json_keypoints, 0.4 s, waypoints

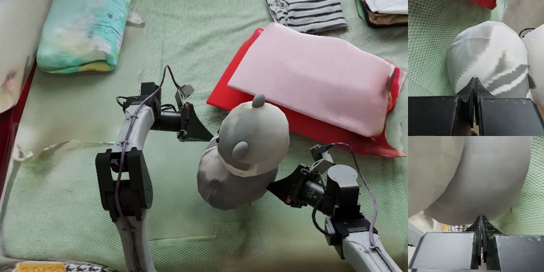R 295 -63 138, 61 71 -36, 18 -57 -80, 0. L 441 105 132, 10 -94 -34, -25 -35 90, 0. Camera 0 -3 960, 47 13 -87, 6 -99 -12
{"right": {"points": [221.6, -147.8, 181.5, 292.7, -57.3, 146.0, 296.3, -68.6, 130.0]}, "left": {"points": [429.8, 217.2, 172.2, 439.0, 101.3, 140.8, 443.9, 108.3, 122.7]}}

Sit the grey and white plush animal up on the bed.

{"right": {"points": [290.6, -155.7, 182.9, 339.3, -48.6, 157.4, 347.8, -58.0, 141.9]}, "left": {"points": [378.5, 247.5, 179.2, 403.9, 132.5, 154.2, 405.7, 138.7, 135.3]}}
